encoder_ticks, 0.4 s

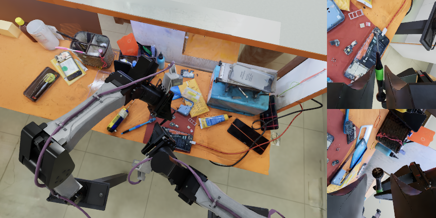R joints 65 94 44 17 21 -93, 268 36 128, 66 56 -50, 20 51 84, 36. L joints -28 114 92 -43 48 6, 320 4 142, -10 -79 -61, -66 -41 63, 13. Camera 154 1 774, 28 4 -96, 15 -99 0
2783,3112,2552,2238,2282,995,36,1735,3349,3091,1559,2593,2113,13

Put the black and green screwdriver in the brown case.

2818,2994,2504,2158,2312,1015,36,1735,3349,3091,1559,2593,2113,0
